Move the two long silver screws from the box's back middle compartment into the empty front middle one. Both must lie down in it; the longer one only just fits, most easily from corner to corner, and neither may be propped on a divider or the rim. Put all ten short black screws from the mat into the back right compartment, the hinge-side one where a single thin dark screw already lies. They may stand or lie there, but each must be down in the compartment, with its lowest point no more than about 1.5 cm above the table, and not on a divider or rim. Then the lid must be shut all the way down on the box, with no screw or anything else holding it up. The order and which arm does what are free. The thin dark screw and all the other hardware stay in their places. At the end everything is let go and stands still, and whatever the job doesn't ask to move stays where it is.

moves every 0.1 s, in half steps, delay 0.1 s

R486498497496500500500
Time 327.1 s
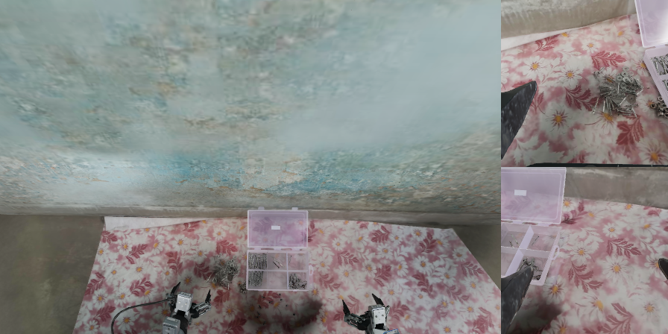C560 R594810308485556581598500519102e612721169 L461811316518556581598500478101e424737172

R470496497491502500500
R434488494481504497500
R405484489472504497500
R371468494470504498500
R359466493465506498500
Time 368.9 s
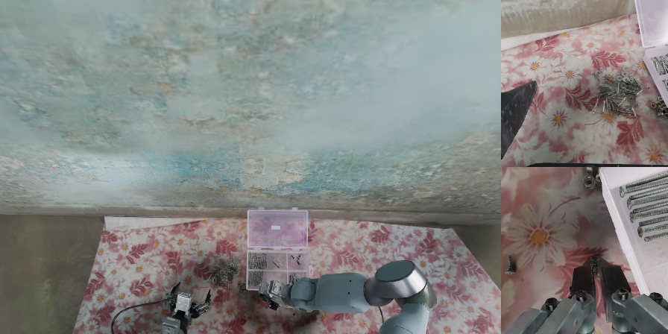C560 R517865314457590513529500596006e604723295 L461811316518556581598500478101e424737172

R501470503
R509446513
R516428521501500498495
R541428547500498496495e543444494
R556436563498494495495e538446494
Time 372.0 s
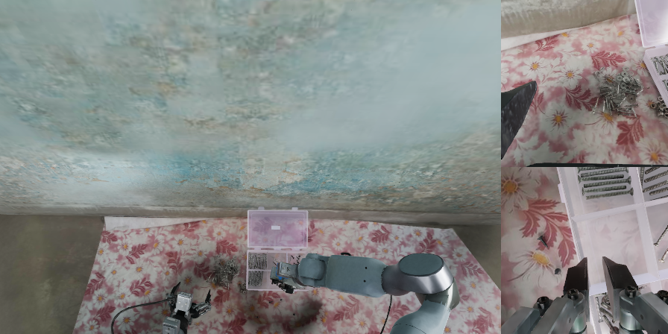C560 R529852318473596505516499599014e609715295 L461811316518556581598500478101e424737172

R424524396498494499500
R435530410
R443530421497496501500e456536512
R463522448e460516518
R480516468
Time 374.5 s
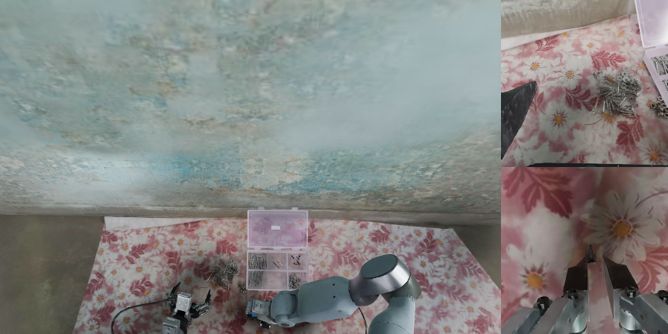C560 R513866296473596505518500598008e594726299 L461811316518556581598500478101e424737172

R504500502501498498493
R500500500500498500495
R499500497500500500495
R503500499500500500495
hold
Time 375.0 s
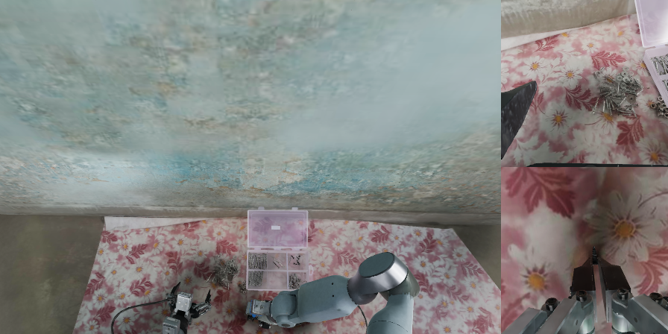C560 R513866297474596505517499599006e594724300 L461811316518556581598500478101e424737172

hold
R506486505
R514472516
R531450542
R542434559500498500495
R558438585e531416518
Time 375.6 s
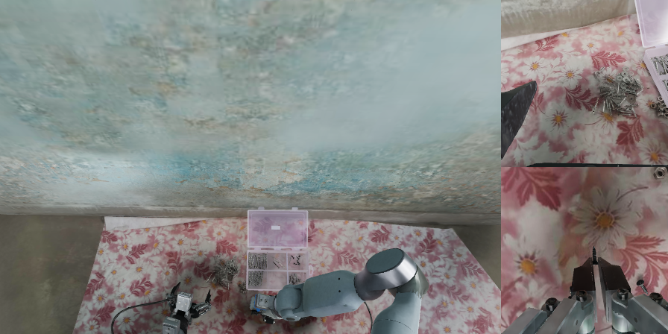C560 R519857304473596504517500599006e598717301 L461811316518556581598500478101e424737172

R567450595501496498495e525422512
R583474608
R587492617503498499495
R590504616
R590506616502498496495
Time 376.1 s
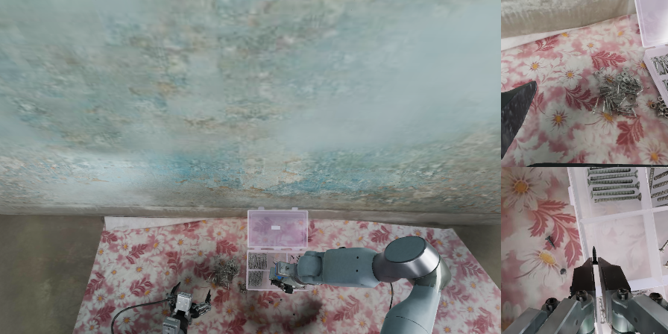C560 R537851328473596503513501599006e603705303 L461811316518556581598500478101e424737172

R578522603
R569536595e489538495
R554550562e487554491
R539554544500502500495
R518544522
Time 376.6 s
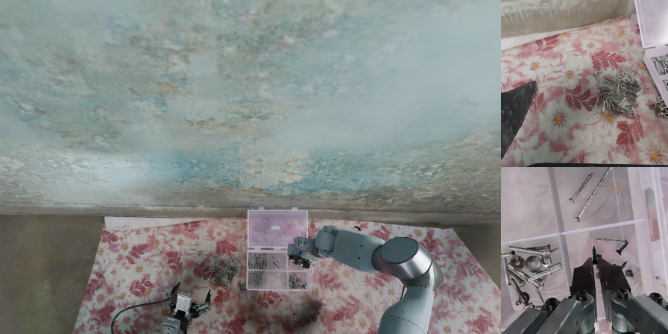C560 R551859348473596503511500599006e600710303 L461811316518556581598500478101e424737172

R511532510
R502516501
R499506497
hold
hold
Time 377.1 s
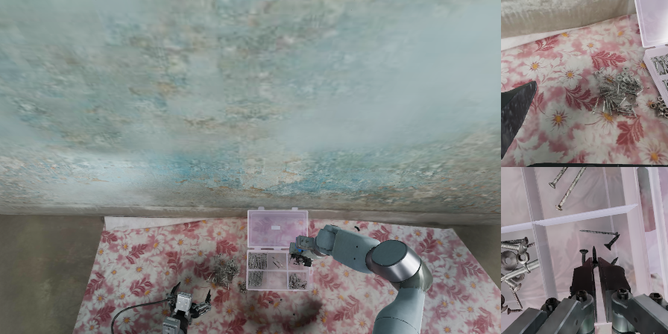C560 R552863349474596503512500599006e598714303 L461811316518556581598500478101e424737172

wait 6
R500500500500500500514
R500500500500500500508
R500486496500500500506
R499472493
R496450471
R494438445502496501500
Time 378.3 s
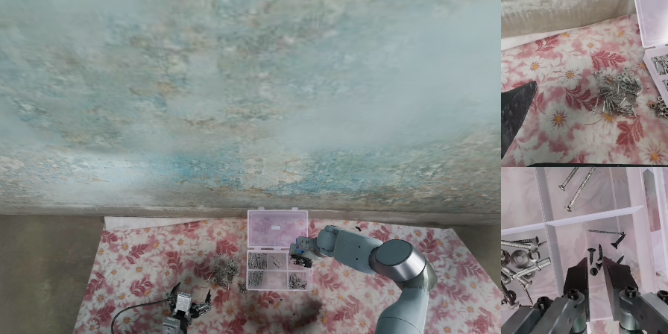C560 R553858346474597503512500599014e602711302 L461811316518556581598500478101e424737172

R485450403
R479466380499494502500
R479490358497494501500e560496456
R480502356497494501500e556516450
R475522365
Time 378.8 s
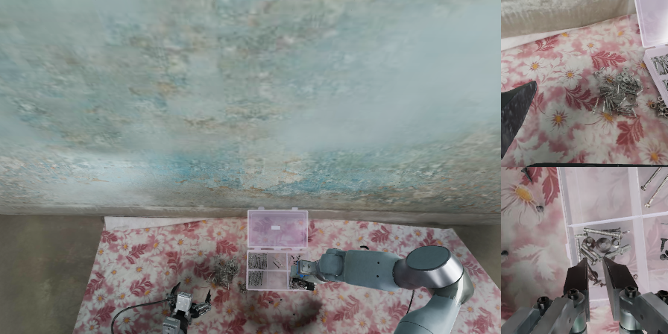C560 R551852318475597503508499600014e614704295 L461811316518556581598500478101e424737172

R475538378498496504500
R488540411
R496534436
R497516474
R498506490
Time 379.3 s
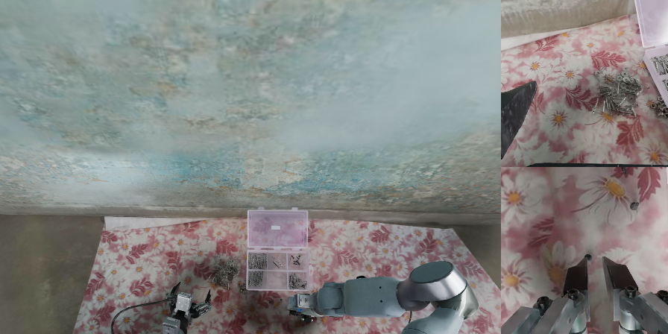C560 R548859299473596502507500600014e617711290 L461811316518556581598500478101e424737172

hold
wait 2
R501508503
R502516501
R503522499
R502524501
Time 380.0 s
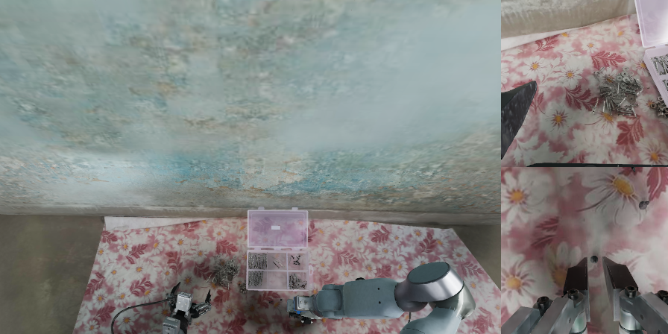C560 R547862299473596502506500600014e616713290 L461811316518556581598500478101e424737172

R501520503
R503514504
R501508503
R501504503
R499502502500498500487
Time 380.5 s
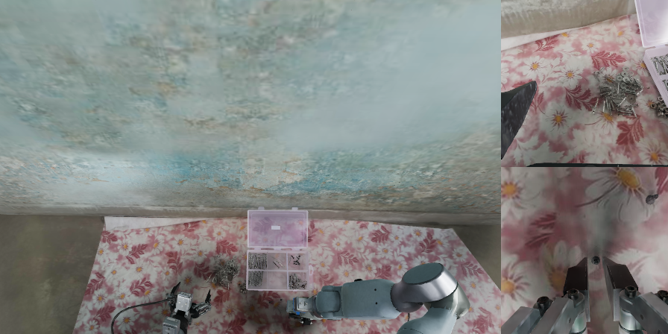C560 R547865299473596502506500600014e615715290 L461811316518556581598500478101e424737172

R501500503501498498487
R501500503501500498493
hold
hold
hold
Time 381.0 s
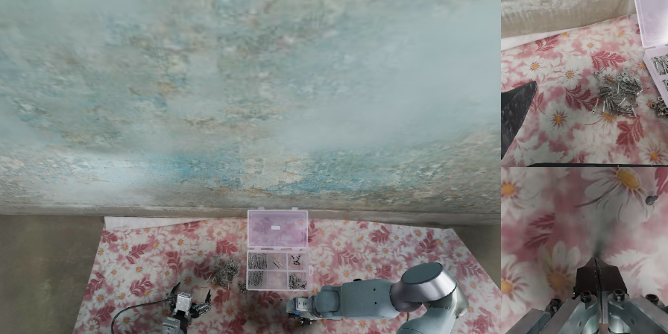C560 R548865299474596502506500600002e615713291 L461811316518556581598500478101e424737172

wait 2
R503488513
R505476525500498500499
R510454556500496500499
R516440580500494500499
R520440613502492501499e506456510
R525450626503492499499e499468511
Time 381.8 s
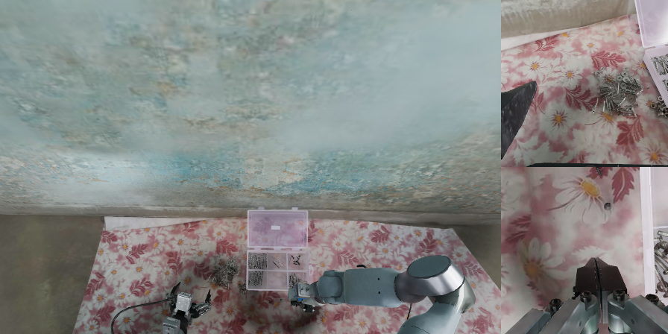C560 R550855312473596499501502600002e614708294 L461811316518556581598500478101e424737172

R527476639504494500499
R526496638504492500499
R531520627504494497499
R530536615501496498499
R524548581501496498499e449560513
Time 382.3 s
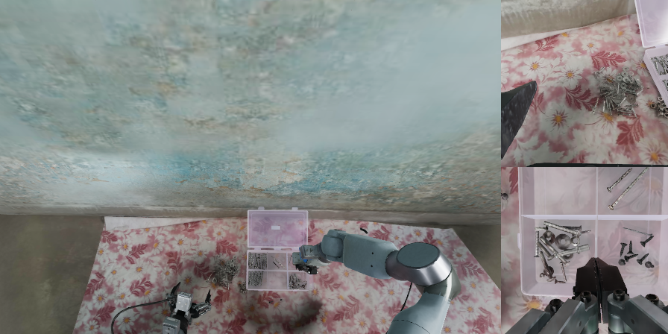C560 R554854343472596498494501600002e607709299 L461811316518556581598500478101e424737172

R524550563e454562504
R514540529
R509528513
R505514503
R503506499
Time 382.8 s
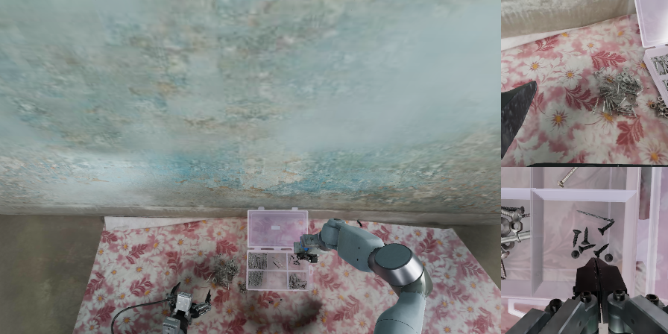C560 R557863351474596499493499600002e599718301 L461811316518556581598500478101e424737172

hold
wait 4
R500500500500500500514
R500500500500500500512
R497486496500498500510
R496474494
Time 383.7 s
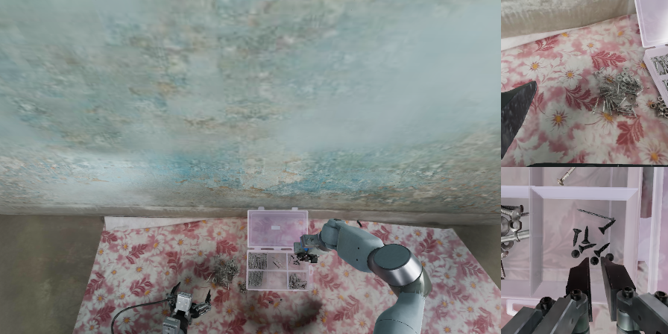C560 R557862350473596498493500600013e600717301 L461811316518556581598500478101e424737172

R483458471500496500500
R468448446500494500500
R446460411499490502500
R433476391499488502500
R431490374497486501500e530500479
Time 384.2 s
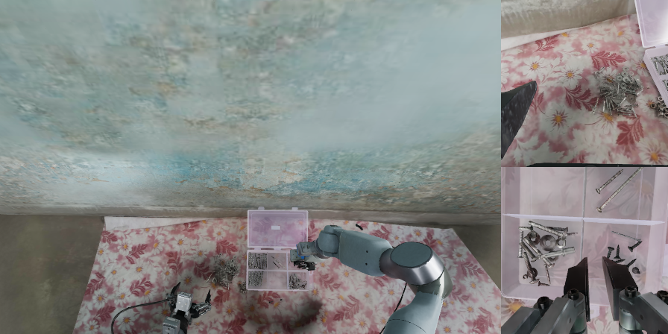C560 R549854336474597498489499599013e607710299 L461811316518556581598500478101e424737172

R432494377497486501500e525512477
R436512395498490504500
R444526410498492504500
R470532443
R485532468
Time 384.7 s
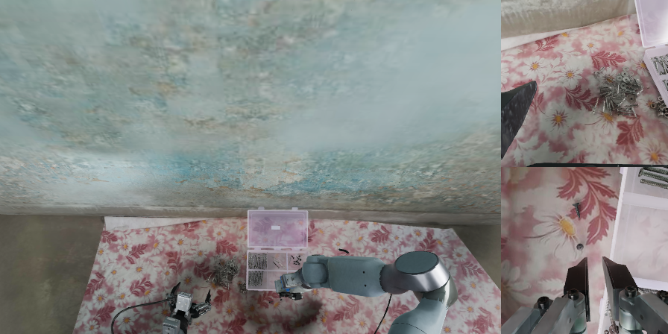C560 R536857313474596494481500598013e609713296 L461811316518556581598500478101e424737172

R497520492
R501508498
hold
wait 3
R501508503
R501514503
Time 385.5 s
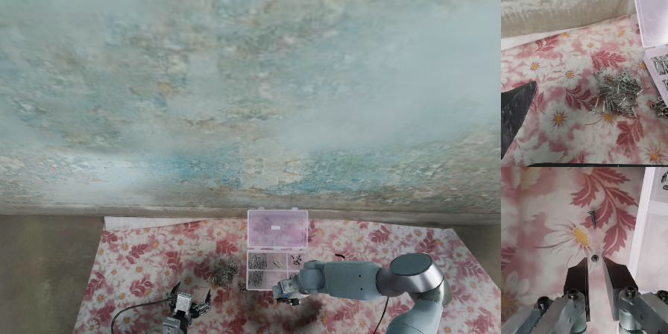C560 R536860312474596495481500598013e608716296 L461811316518556581598500478101e424737172

R500520500
R501522498
R501520498
R501516498
R501510498
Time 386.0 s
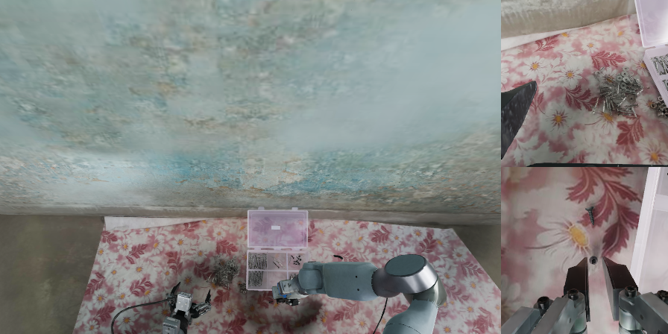C560 R536864312474596495481500598013e606719296 L461811316518556581598500478101e424737172

R501504498
R500502500500498500487
R500500500500498500487
R501500498500500500493
hold
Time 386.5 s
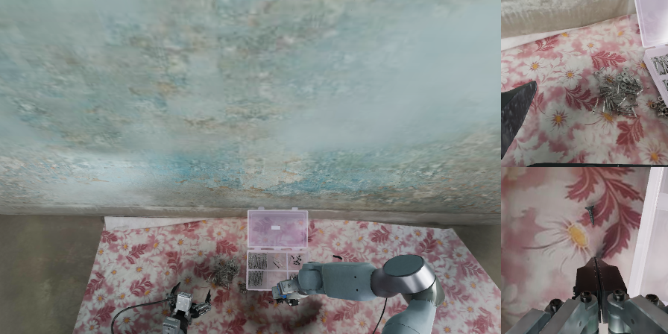C560 R536865312474596495480500598002e606719296 L461811316518556581598500478101e424737172

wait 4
R498486499
R498472499
R506450519500498500499
R515434532501496498499
R533440572503494495499
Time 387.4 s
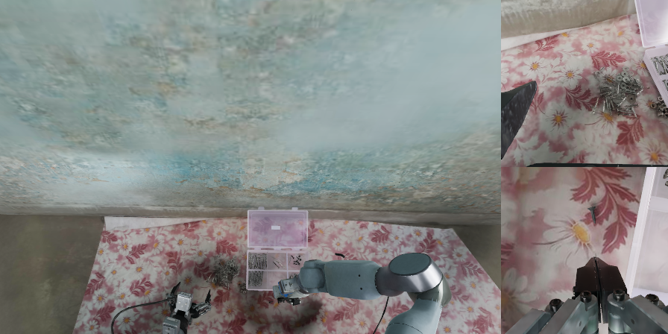C560 R538857314475597494479500598002e607715297 L461811316518556581598500478101e424737172

R544452596503492495499e505466509
R559478621504492491499e492486512
R562494627504494491499
R551516608505496494499
R545530589505498494499
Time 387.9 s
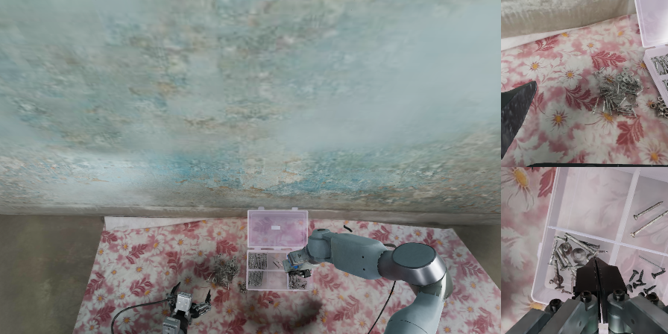C560 R549852339480598495472500596002e605711300 L461811316518556581598500478101e424737172

R528546543
R513552518
R506542501
R504530502
R503514504
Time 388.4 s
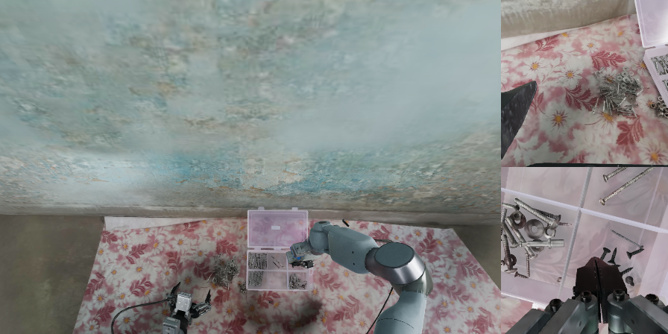C560 R553862345482598495471500596002e599717302 L461811316518556581598500478101e424737172

R502506501
hold
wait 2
R500500500500498500514
R500500500500500500512
R502488501500500500510
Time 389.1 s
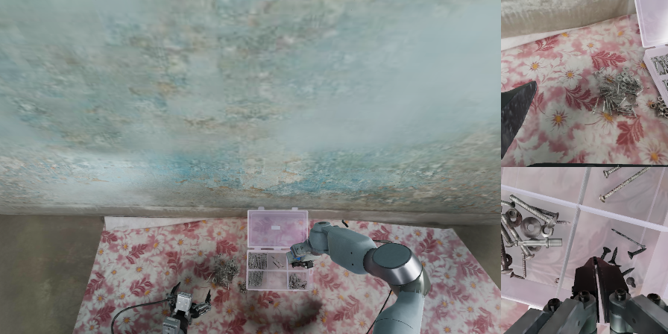C560 R553862344483598495471500596012e599716301 L461811316518556581598500478101e424737172

R499474502
R487452489
R475438474499498502500
R448450443497494505500
R432466422497492505500
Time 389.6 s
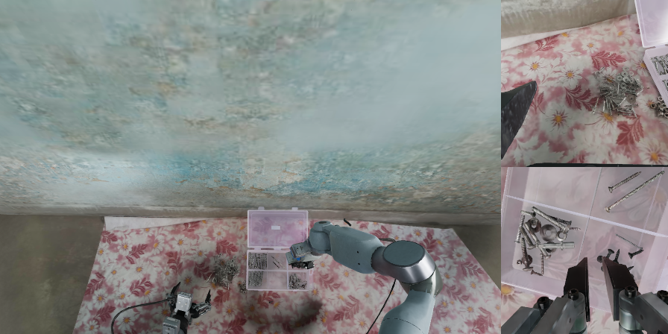C560 R548852338482598495470500595013e603712300 L461811316518556581598500478101e424737172

R415488396496490507500
R410500389496490509500e512526484
R415524391496492509500e501546480
R421540398496494509500
R442538427497494505500
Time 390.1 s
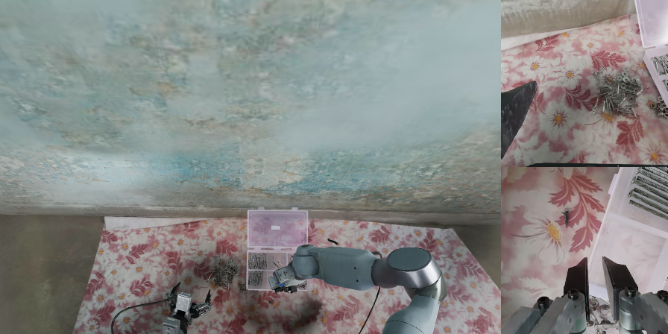C560 R530856316477597492464499593013e605715298 L461811316518556581598500478101e424737172

R460532449496496503500
R484518479
R496506494
hold
hold
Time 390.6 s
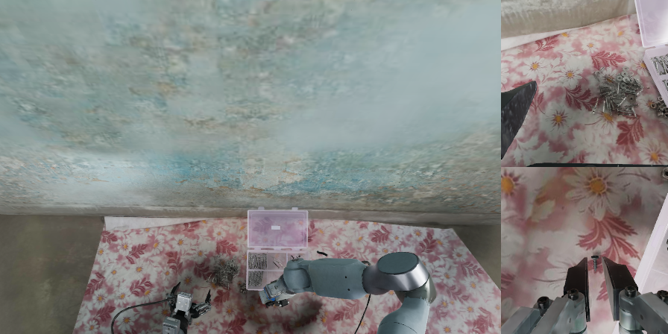C560 R525860309476596490462500593013e601721298 L461811316518556581598500478101e424737172

hold
R501508503
R501516503
R500524500
R499526497
R501522498
R501518498
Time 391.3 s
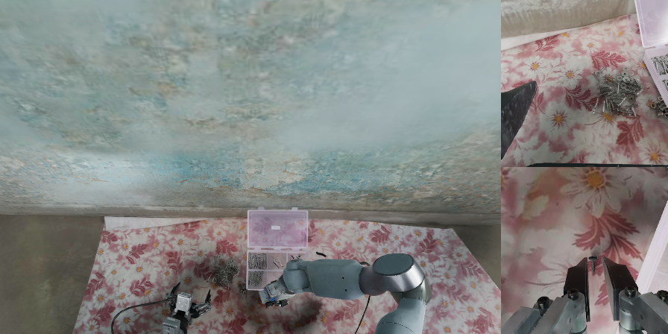C560 R525865310476596490463500593013e600723298 L461811316518556581598500478101e424737172

R501510498
R501506498
R498502499500498500487
R498502499500498500487
R499500497500500500493
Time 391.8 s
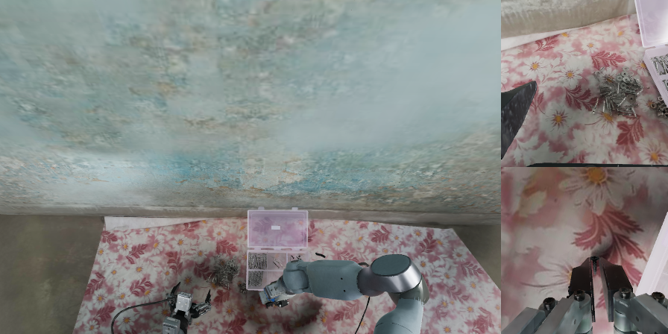C560 R525866310476596490462500593006e599724298 L461811316518556581598500478101e424737172

R501500498500500500495
R501500498500500500495
R499500497499500502495
hold
hold
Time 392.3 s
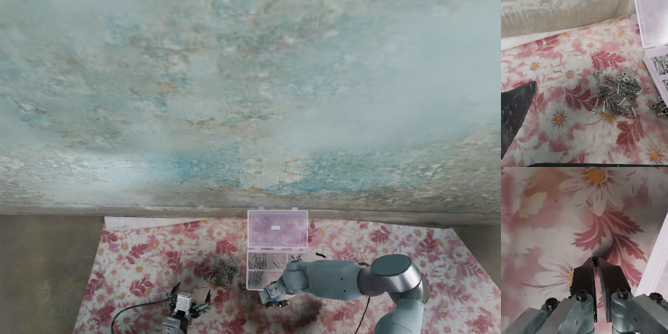C560 R525866310475596490463500593006e600723298 L461811316518556581598500478101e424737172

R500488500
R501476503
R514452527500510500495
R525436548502520501495
R543436579502532501495
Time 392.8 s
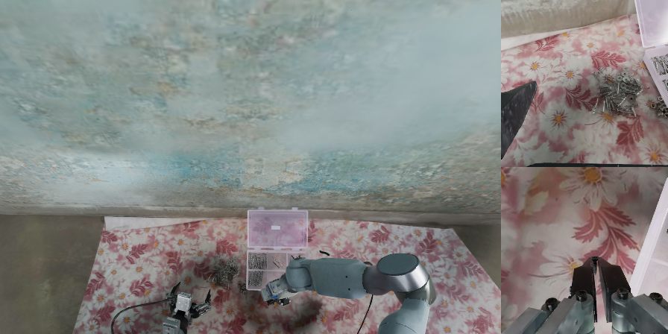C560 R529858314475596492470500595006e604720296 L461811316518556581598500478101e424737172

R552444593502540501495
R562472609503546499495e537498471
R567496613503546499495e521518475
R559522594500542500495
R554538580500536500495
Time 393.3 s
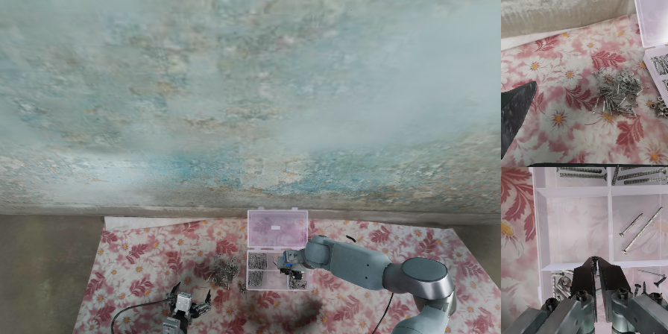C560 R543853339474596502507500600006e611719292 L461811316518556581598500478101e424737172

R533546550500524500495
R521550530500512500495
R506540510
R505528503
R500512500
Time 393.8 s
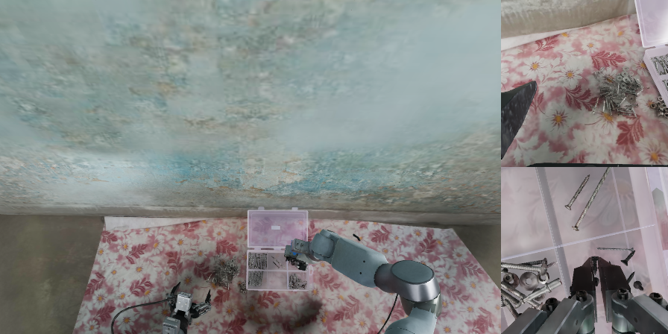C560 R548863346474596505518500598006e607725292 L461811316518556581598500478101e424737172

R498504499
hold
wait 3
R498500499500500500514
R498500499500500500508
R498486499500500500507
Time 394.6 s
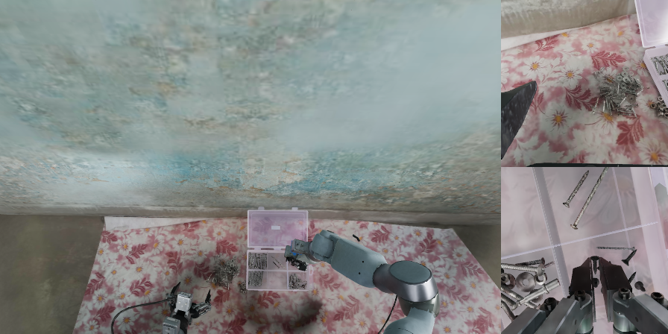C560 R548863346474596505518500598014e607725292 L461811316518556581598500478101e424737172

R498472499
R490452506500512500526
R480442508500522500526
R447458512502546501519
R426476515501570503506
